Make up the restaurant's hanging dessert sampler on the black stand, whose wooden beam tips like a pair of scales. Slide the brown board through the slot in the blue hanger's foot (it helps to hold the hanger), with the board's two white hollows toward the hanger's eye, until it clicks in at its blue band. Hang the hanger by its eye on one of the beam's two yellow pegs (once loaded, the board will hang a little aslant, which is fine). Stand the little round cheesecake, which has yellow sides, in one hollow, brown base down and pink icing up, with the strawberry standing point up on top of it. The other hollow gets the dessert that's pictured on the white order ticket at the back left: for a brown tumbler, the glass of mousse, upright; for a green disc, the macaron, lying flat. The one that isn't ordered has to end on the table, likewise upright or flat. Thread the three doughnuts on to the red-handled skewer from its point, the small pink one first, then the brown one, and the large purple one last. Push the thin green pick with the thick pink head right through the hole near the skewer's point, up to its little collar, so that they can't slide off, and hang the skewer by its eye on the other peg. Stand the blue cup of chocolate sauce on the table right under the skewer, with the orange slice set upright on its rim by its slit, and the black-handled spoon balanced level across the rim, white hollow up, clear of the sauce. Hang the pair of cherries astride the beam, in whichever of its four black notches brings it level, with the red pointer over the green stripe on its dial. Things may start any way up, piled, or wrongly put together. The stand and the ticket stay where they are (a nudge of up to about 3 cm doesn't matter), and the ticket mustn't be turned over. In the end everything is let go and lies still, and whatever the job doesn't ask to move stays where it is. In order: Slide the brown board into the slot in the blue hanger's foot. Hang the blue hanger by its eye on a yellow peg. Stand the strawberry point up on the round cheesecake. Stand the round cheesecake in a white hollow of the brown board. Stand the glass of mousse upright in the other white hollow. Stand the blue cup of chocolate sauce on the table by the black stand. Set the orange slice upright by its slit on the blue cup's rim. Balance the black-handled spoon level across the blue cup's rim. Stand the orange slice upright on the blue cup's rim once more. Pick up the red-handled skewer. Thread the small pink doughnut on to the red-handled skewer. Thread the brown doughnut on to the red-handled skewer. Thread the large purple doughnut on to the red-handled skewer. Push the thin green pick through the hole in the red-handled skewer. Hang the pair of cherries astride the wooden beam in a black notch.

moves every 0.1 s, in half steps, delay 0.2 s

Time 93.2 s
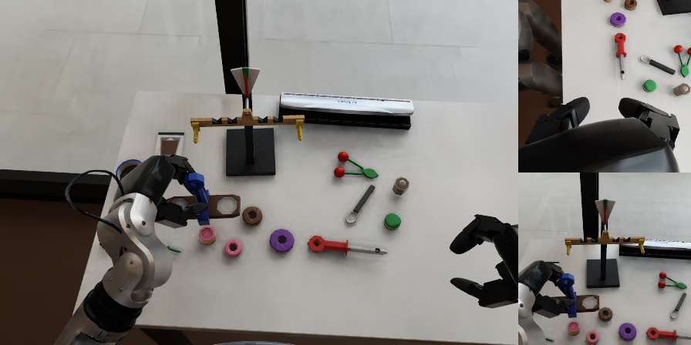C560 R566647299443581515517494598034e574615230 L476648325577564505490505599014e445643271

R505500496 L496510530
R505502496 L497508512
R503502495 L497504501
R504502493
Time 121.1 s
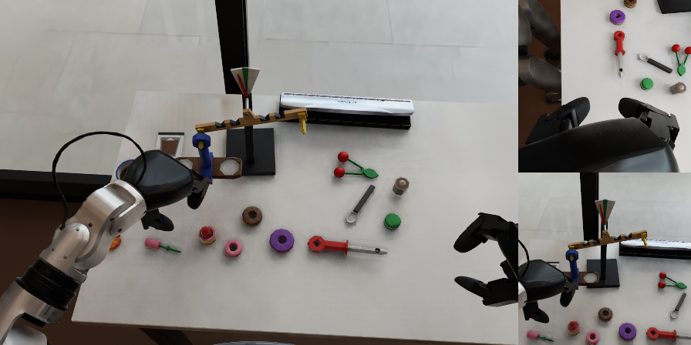C560 R567646300445582516515491598033e574615230 L468657325518597482572499569036e428630270

L481490501500500500507
L483492502500498500506
L483494502500498500506
L490496501498498499505
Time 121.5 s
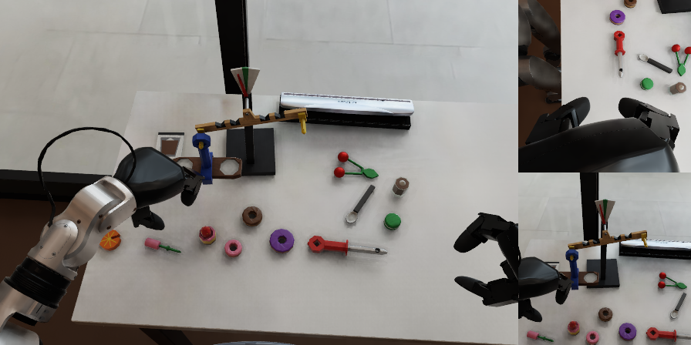C560 R567646300445582516515491598033e574615230 L465656325518597482573499569040e427628269

L493498500498500499505
L495498501498500499505
L495498501500498500505
L496498502500498500505
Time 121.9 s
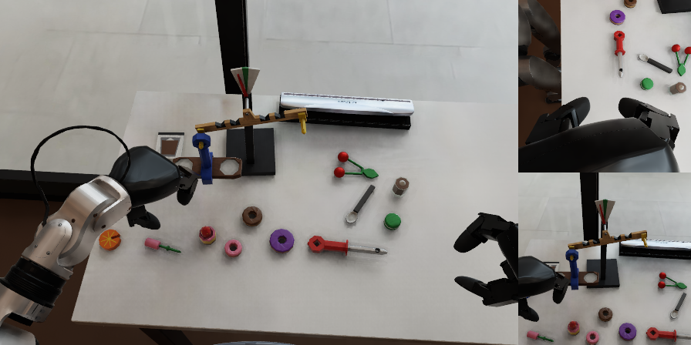C560 R567646300445582516515491598033e574615230 L464655325518597481573500569041e427628269

L496496502502498501505
L496498502500500500505
L496498502500500500505
L495498501500498500505
L497498501500498500505
L497496501502498501505
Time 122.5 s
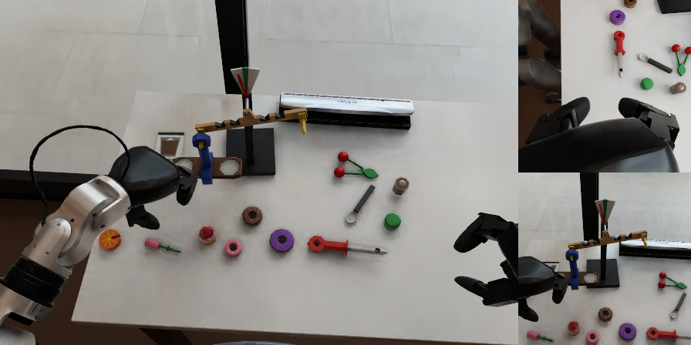C560 R567646300445582516515491598033e574615230 L464655325518597481573500569041e427628269

L497498501500500500505
L497498501500500500505
L495500501500498500505
L495498501500498500505
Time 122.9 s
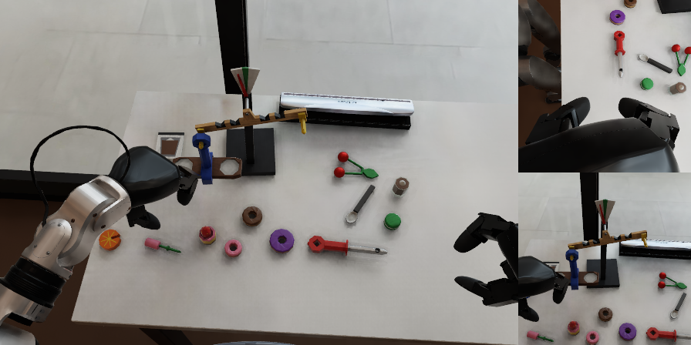C560 R567646300445582516515491598033e574615230 L464655325518597481573499569041e427628269

L495498501500498500505
L496498502500500500505
L496498502500500500505
L495498501500498500505
L497498501500498500505
L497498501500498500505
L497498501500500500505
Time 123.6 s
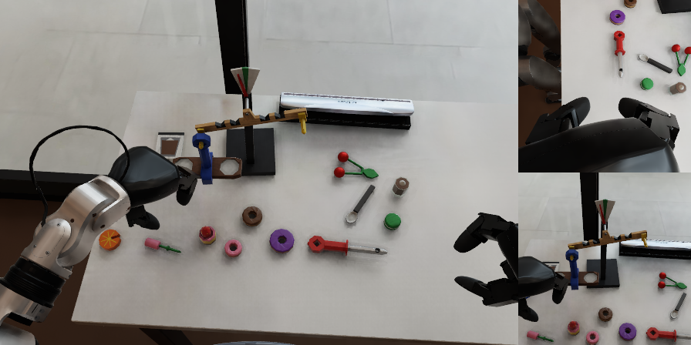C560 R567646300445582516515491598033e574615230 L464655325518597481573499569041e427628269

L497498501500500500505
L497498501500500500505
L496498502500498500505
L521508501500498500505
L544516500500498500505
L557526498502500501505
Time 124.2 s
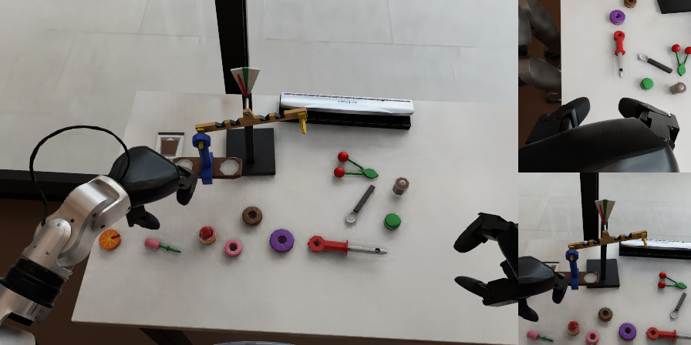C560 R567646300445582516515491598033e574615230 L464655325519596481572499569041e427628269

L554532499501500503505
L535538500501500503505
L520542498501500503505
L505542499501498503505
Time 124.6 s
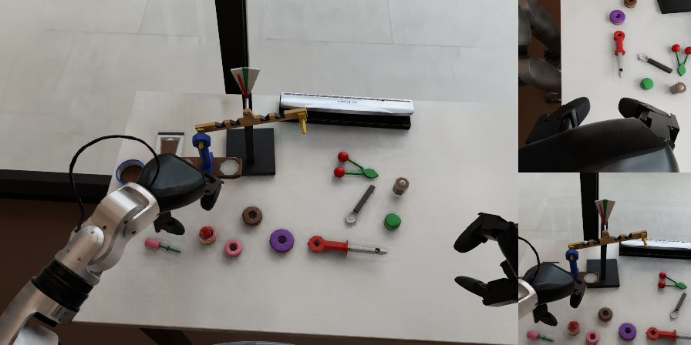C560 R567646300445582516515491598033e574615230 L474660324520596481573498569041e431633271

L502540497501498503505
L501534498501500503505
L499522497499500502505
L499520497499500502505
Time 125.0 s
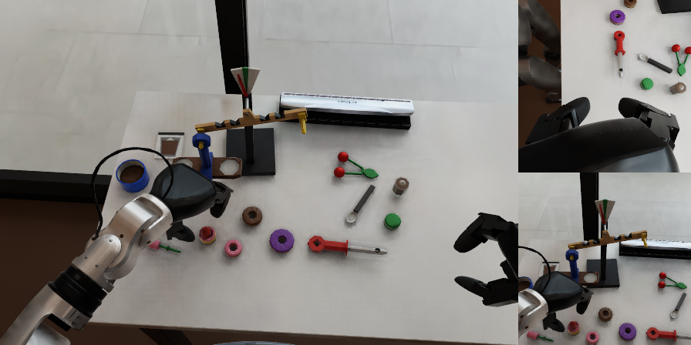C560 R567646300445582516515491598033e574615230 L476665324520596482572498569041e433635271

L502518497499500502505
L502522497499500502505
L502520497499500502505
L500522496499502502505
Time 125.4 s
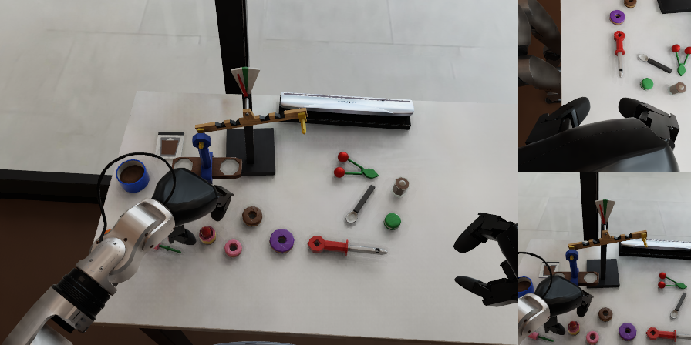C560 R567646300445582516515491598033e574615230 L476669324519596482572498569041e434636270

L500518496499502502505
L499512497499502502505
L499506497499500502505
L501504498500500500505
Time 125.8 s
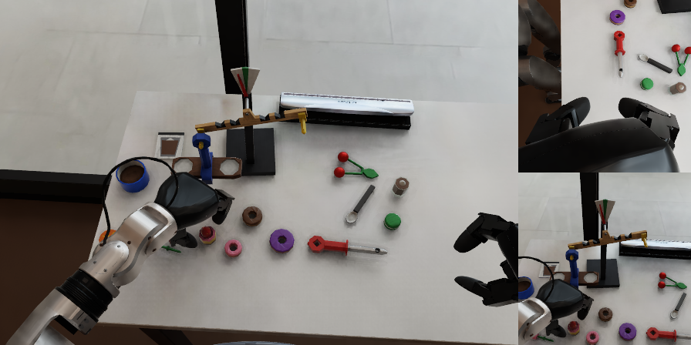C560 R567646300445582516515491598033e574615230 L476672323519597482572499569041e434637270

L501504498500500500505
L501502498500502500505
L499504497499502502505
L499504497499500502505
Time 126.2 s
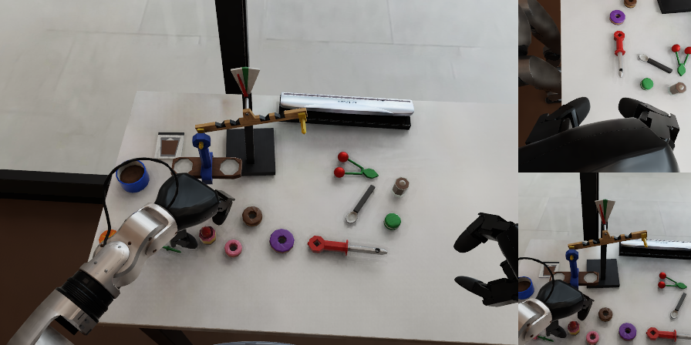C560 R567646300445582516515491598033e574615230 L476672323519597482572499569041e435637270

L499502497499500502505
L501502498499500502505
L501502498499500502505
L501502498500500500505
L501502498500502500505
L501502498500502500505
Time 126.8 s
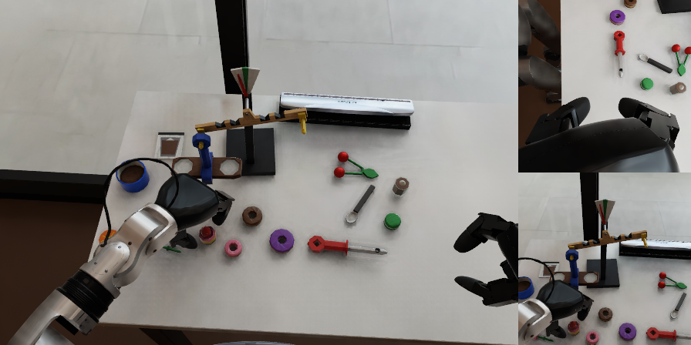C560 R567646300445582516515491598033e574615230 L476672323519597482572499569041e435637270

L501502498500502500505
L499502497499500502486
L499504497497500501486
L499504497497500501462
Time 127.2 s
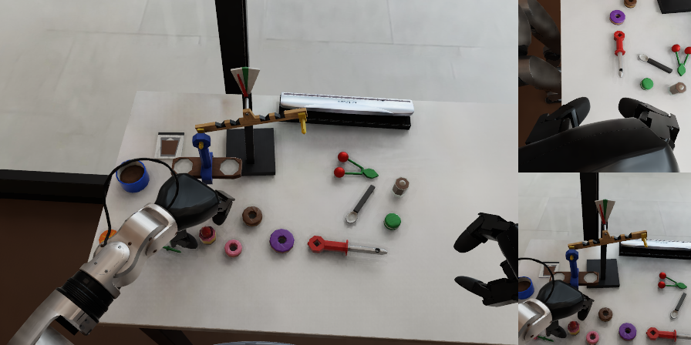C560 R567646300445582516515491598033e574615230 L476672323519597482572498569041e435637270

L501502498500502500466
L501502498499502502479
L501502498499500502480
L499502497499500502480
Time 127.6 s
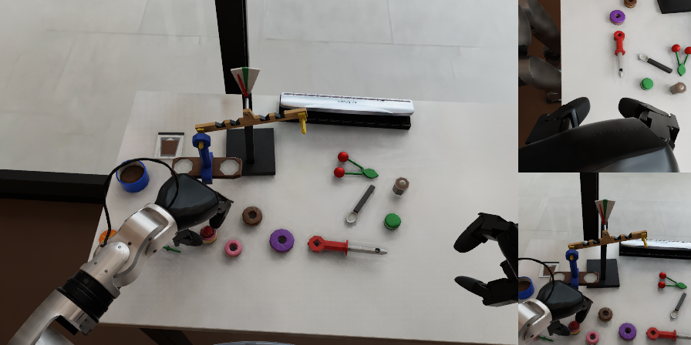C560 R567646300445582516515491598033e574615230 L476672323519597482572499569024e434637270

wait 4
L499478497
L499452497
L498428476501496498490
L499418455502492497490
L492414442502482497490
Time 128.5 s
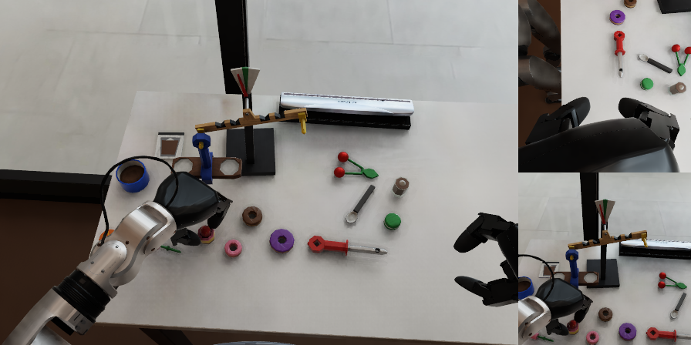C560 R567646300445582516515491598033e574615230 L475670323516597481573501569024e434636270

L490410443502474497490
L483418474504462498490
L479428504505456499490
L476442530503452499490
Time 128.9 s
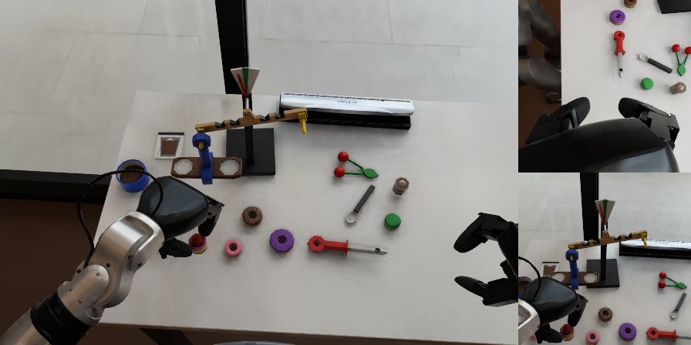C560 R567646300445582516515491598033e574615230 L474656313519596481566501575024e429634264

L474452540503450499490
L473460549500450500490
L473468554499450502490
L473480565499452502490e533494550
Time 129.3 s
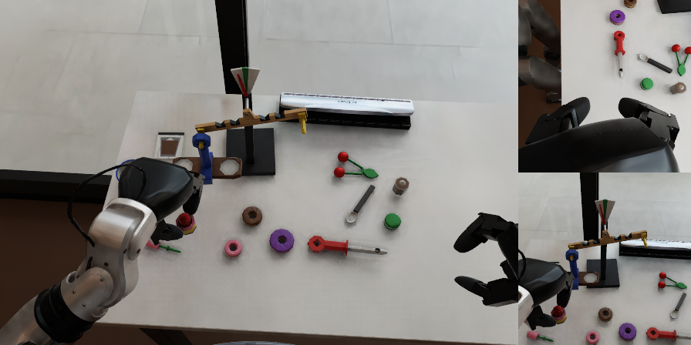C560 R567646300445582516515491598033e574615230 L471644317524597490542499591024e431633270

L474492575499456502490e537496547
L478500566499466502490
L480510562499476502490
L487518557499484502490
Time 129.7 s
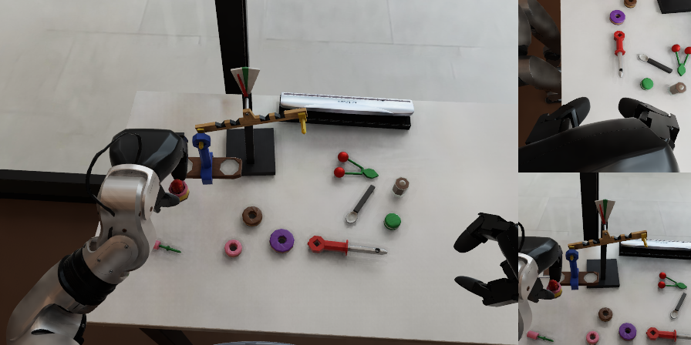C560 R567646300445582516515491598033e574615230 L468640328525597496519499598024e437632279

L493518556499490502490
L494516545499492502490
L497512537501494503490
L496508526
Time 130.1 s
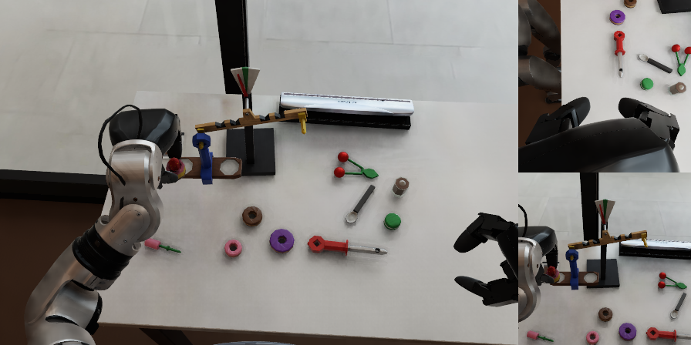C560 R567646300445582516515491598033e574615230 L466642337526597498509500600024e441632283

L499506521
L503506518
L506506517502498501490
L506508517
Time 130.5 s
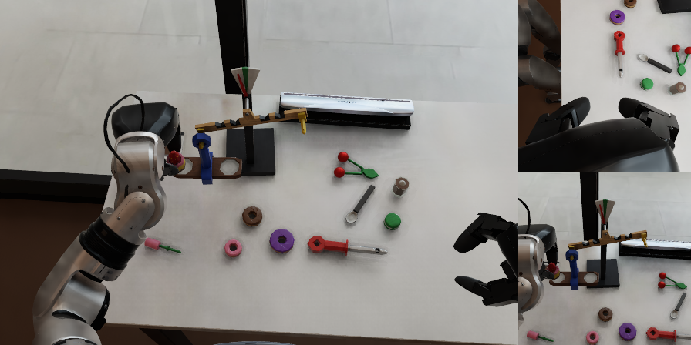C560 R567646300445582516515491598033e574615230 L465644341525597498506500600024e443631284

L506508517
L503506518
L504502514
L502500508
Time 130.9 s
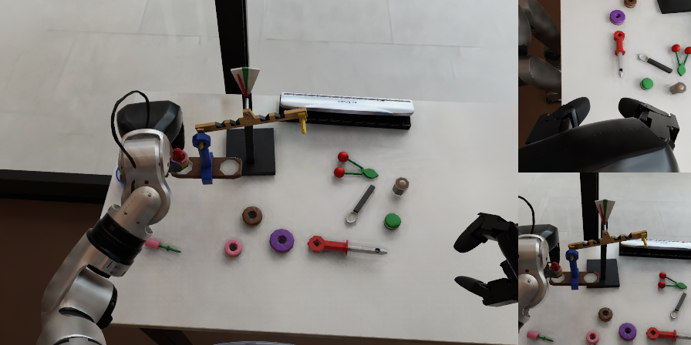C560 R567646300445582516515491598033e574615230 L466646344525597499505500600024e445632285

L504496505
L504496505
L502496504
L502496504
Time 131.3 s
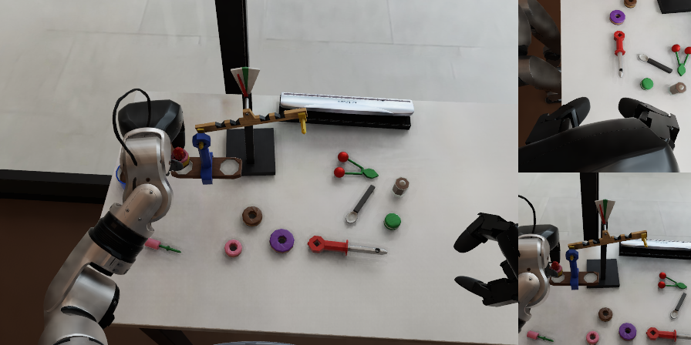C560 R567646300445582516515491598033e574615230 L466647344525597499505500600024e445632286

L502494504
L502494504
L502494504
L502494504
L502494504
L502496504
L501498503
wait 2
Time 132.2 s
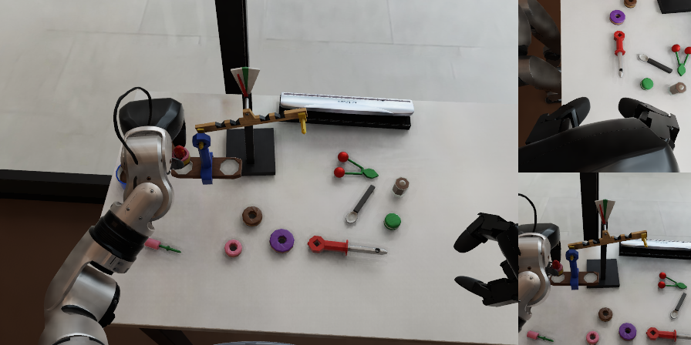C560 R567646300445582516515491598033e574615230 L466646345525597499505500600024e445631286

hold
L500508500
L500514500
L500518500
L500520500
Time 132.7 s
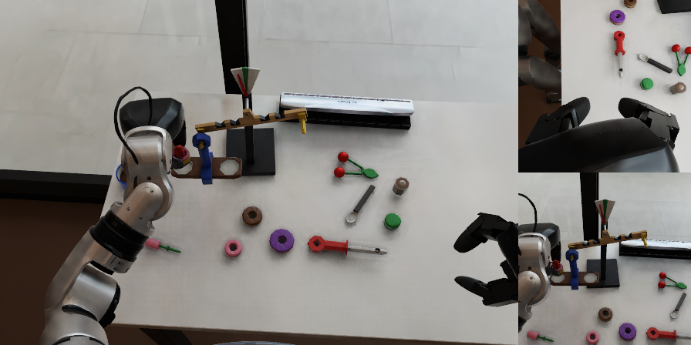C560 R567646300445582516515491598033e574615230 L466646345525597499505499600024e446631286

L501520498
L499522497
L499518497
L499510497
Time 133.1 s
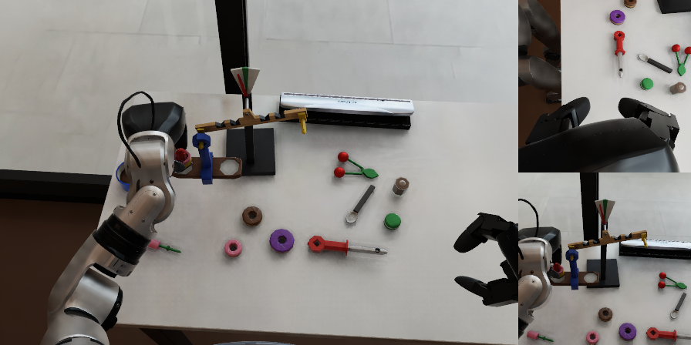C560 R567646300445582516515491598033e574615230 L466649345525597500505499600024e446633285

L501506498
L501504498
L501504498
L499504497
L499504497
L499504497
L499504497
L499504497
hold
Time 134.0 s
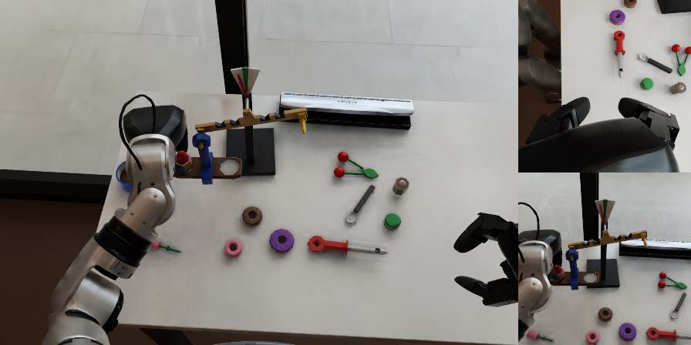C560 R567646300445582516515491598033e574615230 L466651345524597500505499600024e446633285

hold
L502500501500498500520
L500500500500498500520
L500500500500498500517
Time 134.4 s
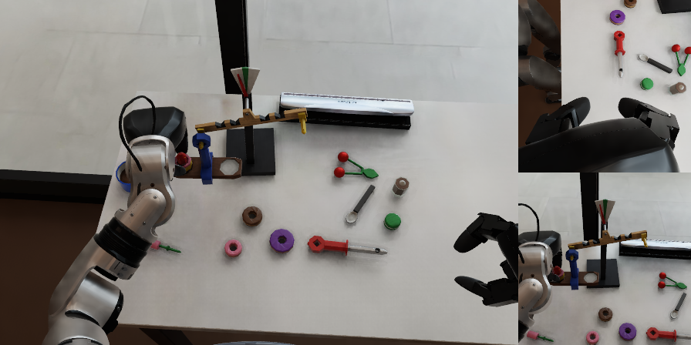C560 R567646300445582516515491598033e574615230 L466651345525597499505499600024e446633285

L499498502500500500511
L499498502500500500508
L499498502500500500507
L499498502500498500506
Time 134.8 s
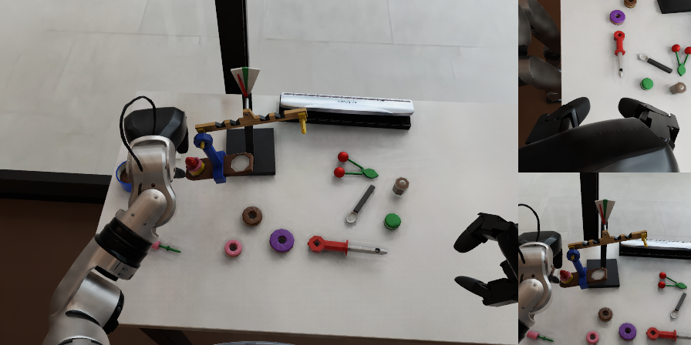C560 R567646300445582516515491598033e574615230 L467651345525597499505500600032e446633285

L497498501500498500506
L497498501500498500505
L499498502500500500505
L499498502500500500505
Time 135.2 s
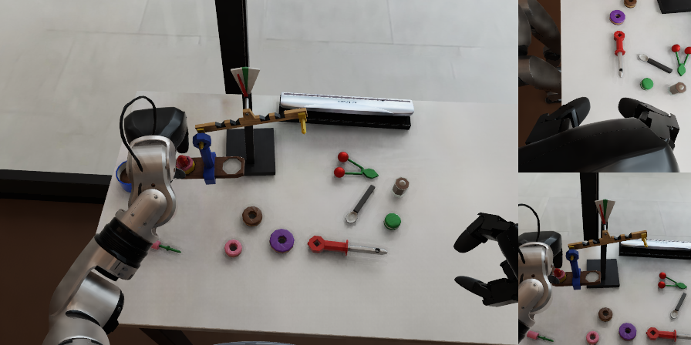C560 R567646300445582516515491598033e574615230 L467651345525597499505500600034e446633285

L499498502500500500505
L499498502500498500505
L496498502500498500505
L497500501500498500505
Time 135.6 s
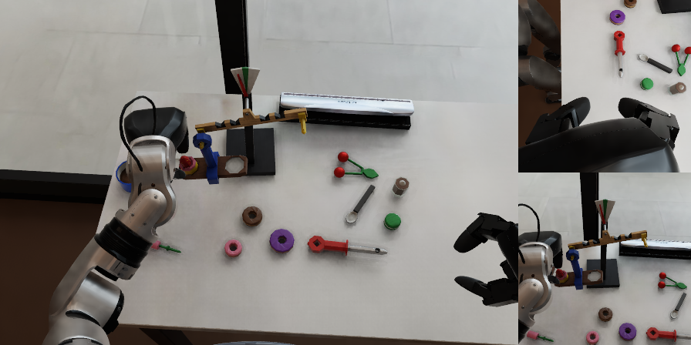C560 R567646300445582516515491598033e574615230 L467651345525597499505500600034e446633285

L499500502500500500505
L499498502500500500505
L500500500500500500505
L499498502502500501505
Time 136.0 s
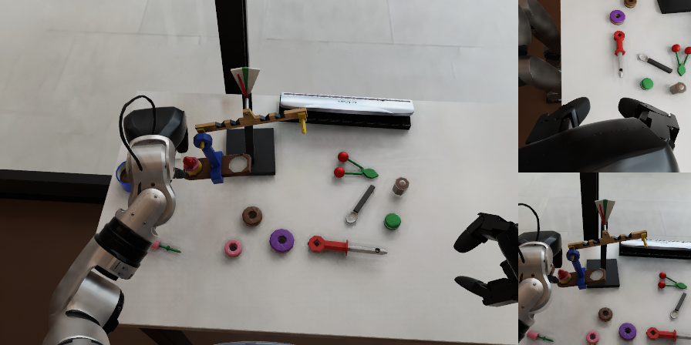C560 R567646300445582516515491598033e574615230 L467651345525597499505500600034e446633285

L499498502502498501505
L499498502502500501505
L499498502499500502505
L500498500499500502505
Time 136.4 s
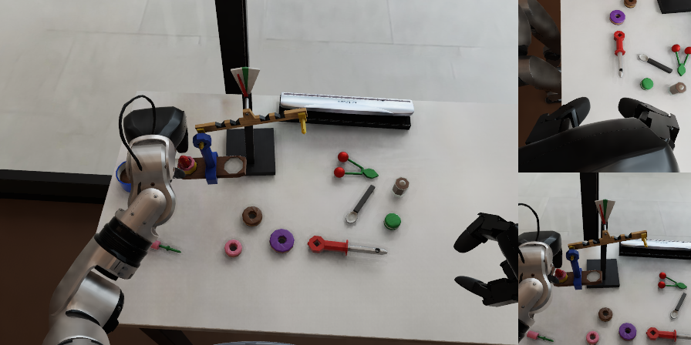C560 R567646300445582516515491598033e574615230 L467651345525597499505500600034e446633285

L498500499500498500505
L498502499500500500505
L500500500502500501505
L500500500502500501505
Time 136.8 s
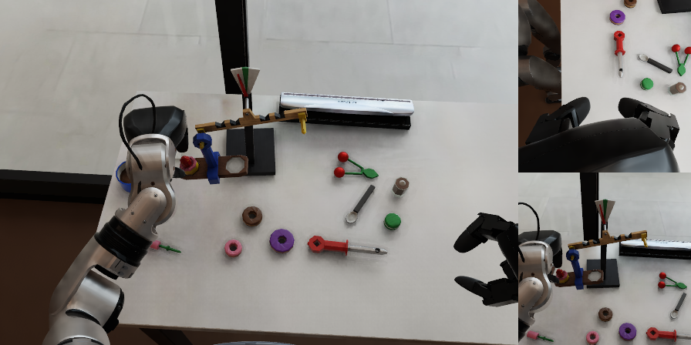C560 R567646300445582516515491598033e574615230 L467651345525597498505500600034e446633285

L498500499502500501505
L500500500500500500505
L498500499499500502505
L498500499499498502505
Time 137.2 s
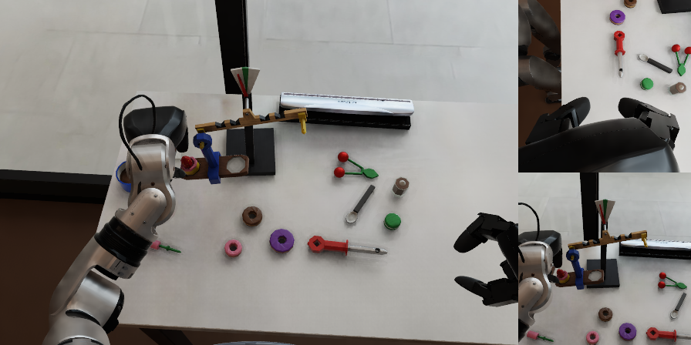C560 R567646300445582516515491598033e574615230 L467651345525597499505500600034e446633285

L498500499499498502505
L499500502502500501505
L499498502502500501505
hold
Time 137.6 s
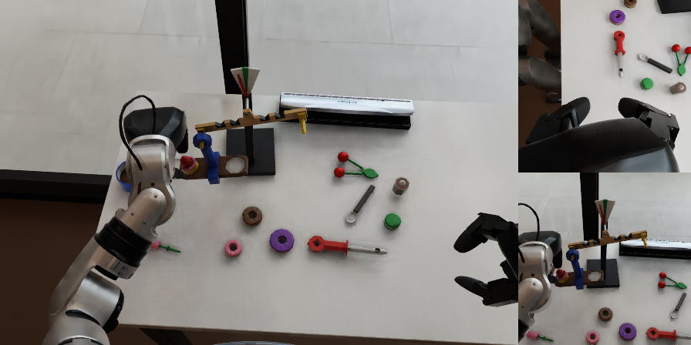C560 R567646300445582516515491598033e574615230 L467651345525597498505501600034e446633285

hold
hold
R495508516510490478500 L497478501
R491514532518482457500 L493456500
R485520545527474439500 L479448488502498497500
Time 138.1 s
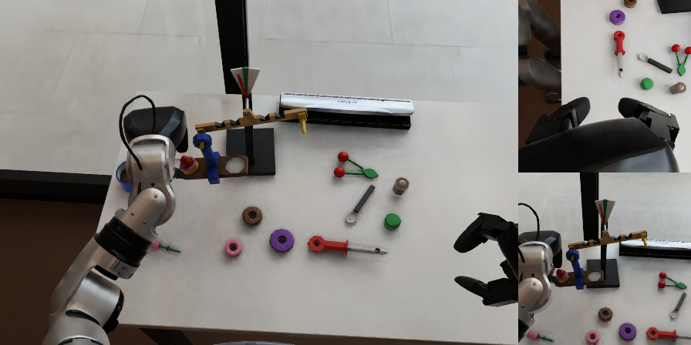C560 R567646300445582516515491598033e574615230 L467651345525597499505500600034e446633285

R484524546528472433500 L464454474503496495500
R485528545527472430505 L442476449505494487500
R485530545528472428505 L429492431504494481500
R485532545528472428505 L421498421506494478500
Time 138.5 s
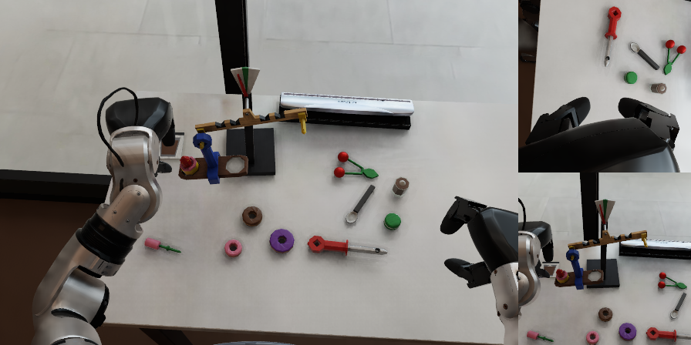C560 R565648307469592523498475597033e576614236 L463644343525597499504500600034e443631285

R488534544526472427500 L420490423510494478500
R490534541526474427506 L418490422513494478496
R488534540526472427506 L417488424513494478500
R486532540527472426507 L416488425513494478500
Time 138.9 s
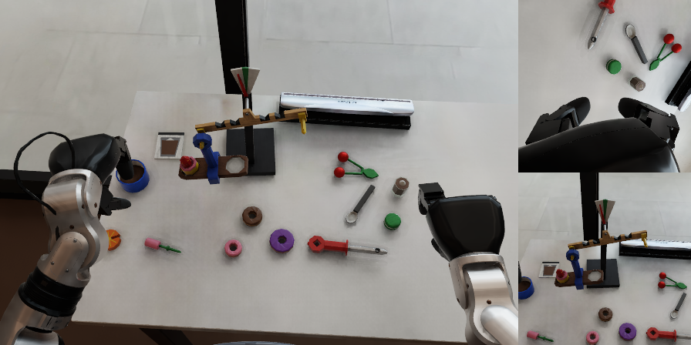C560 R562652317507591541465464587033e577618246 L446646327536593502497499600034e431634267

R485530545528470424507 L414486426514494480500
R485528545528470424508 L414488426513494482500
R485528545528470424507 L415490427511494481500
R484526546528470424508 L427492439510494483500
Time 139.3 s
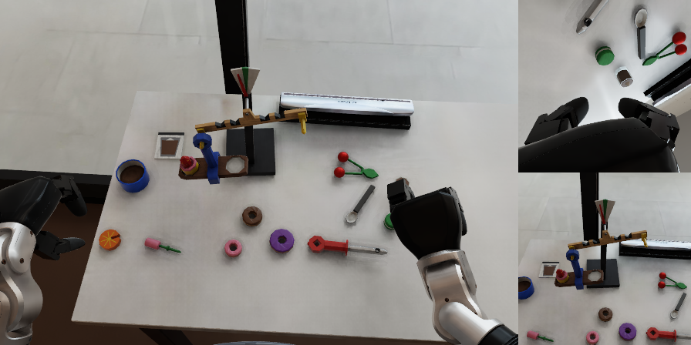C560 R559657326534573559438471573036e574625254 L431647313548588507492496600034e427634247

R483526548529470427508 L440494448508494486500
R485524545527470430509 L464496470505496491500
R487524541525472434508 L482498483
R492514525516482456507 L493500491
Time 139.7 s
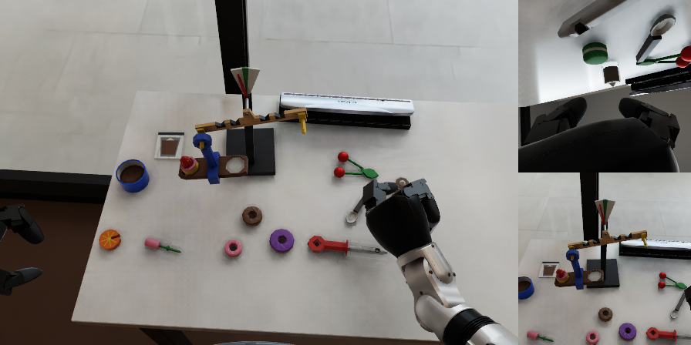C560 R557661334548543576419490557039e568632261 L420646303554583513488492599034e428633237

R496506511509490477506e490500524 L495502492
R498496503504496493505e502492513 L495504492
R494496503501498498505 L495504492
R496498502500500500505 L495504492
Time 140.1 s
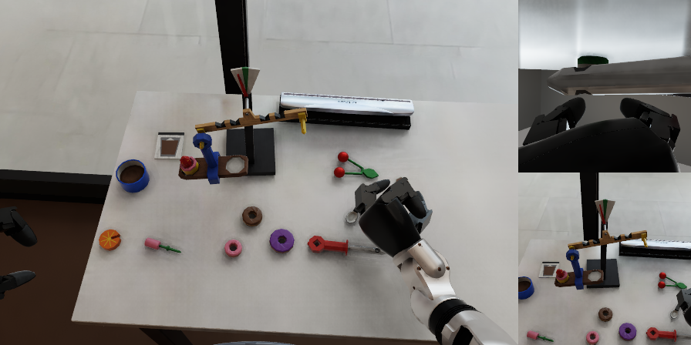C560 R556664338549525584413506549042e563635266 L419646303555582514488491599034e428633236

R496496502502500501505 L497502494
R495494504502498501505 L497502494
R495494504502498501505 L497502494
R495496504 L497502494
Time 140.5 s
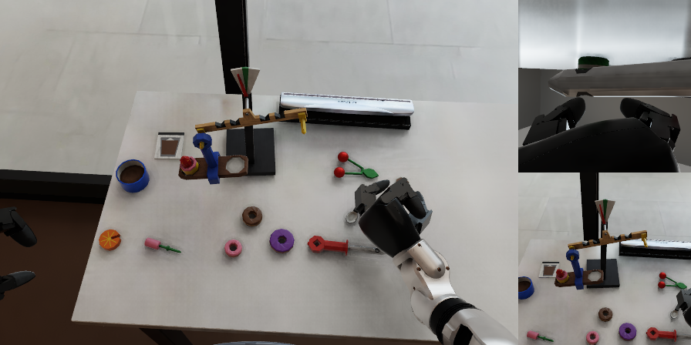C560 R556664338549525584413506549042e564634267 L419646302555582514488491599034e428633236

R495496504 L497502494
R495496504 L497502494
R495496504 L497502494
R495496504 L498502496
R495496504
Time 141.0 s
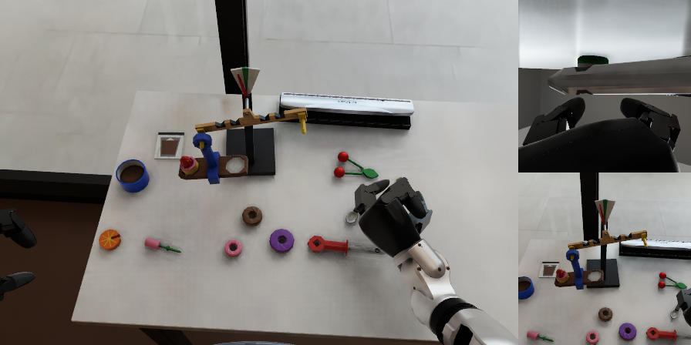C560 R556664338549525584413506549042e564634267 L419646302556582514488491599034e428633236

R495496504
R495496504
R496496502
R498496503
hold
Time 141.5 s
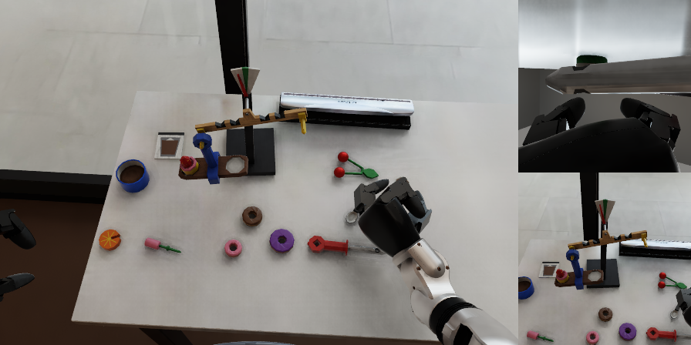C560 R556664338548525584413506548042e564634267 L418646302556582514488491599034e428633236

hold
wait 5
R505510508
R510520515
R512524519
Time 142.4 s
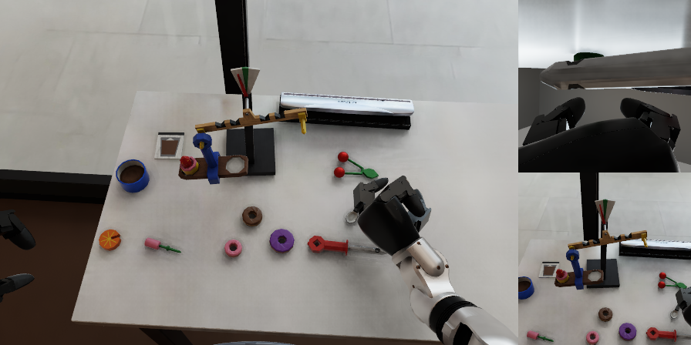C560 R555664339548524584412506548042e563634267 L418646302556582514487492599034e428633235

R513514513
R513512510
R509512508
R507514511
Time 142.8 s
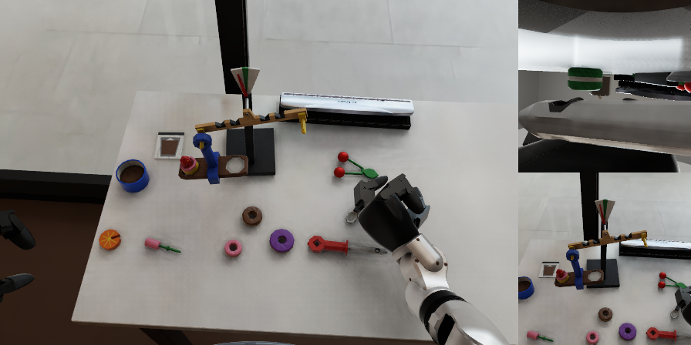C560 R557667341548524585412506548042e559637270 L418646302556582514487492599034e428633235

R508514510
R508514510
R509514508
R507510504
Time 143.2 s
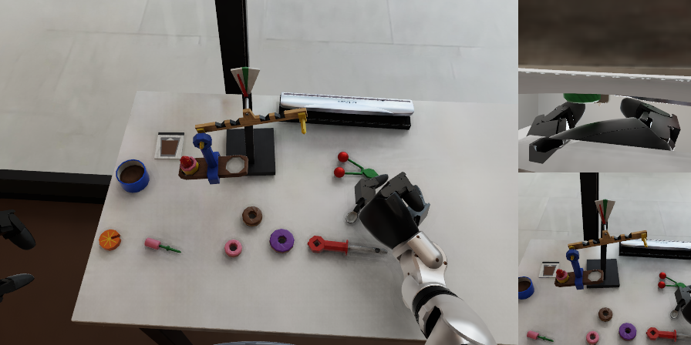C560 R557668343547524585412505548042e556638272 L418646302556582514487492599034e428633235

R506506501
hold
hold
R496502500
